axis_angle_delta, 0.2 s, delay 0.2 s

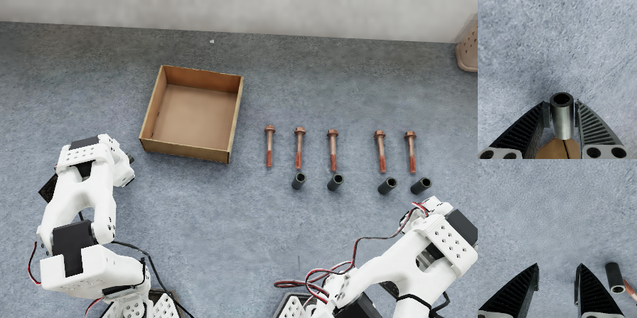R 113 -249 74, 18 -25 -95, 70 72 -5, 21. L 214 189 33, 27 9 -96, 66 71 25, 17. Camera -6 -1 562, 41 -1 -91, 3 -100 2

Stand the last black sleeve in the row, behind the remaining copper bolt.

right position: 0.0 0.0 0.0; rotation: 0.25 0.32 0.92 0.1; gripper: 2.2
left position: -0.6 -7.0 0.9; rotation: 0.32 -0.26 -0.91 45.6; gripper: 0.0
